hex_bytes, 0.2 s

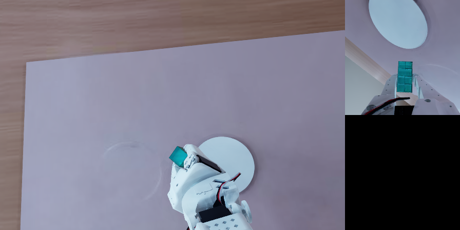R 17 592 211, -20 70 68, -57 48 -67, 18. Camera 647, 0 91 42, 100 0 0

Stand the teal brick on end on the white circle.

92378B7EC8F882BCF3FFF
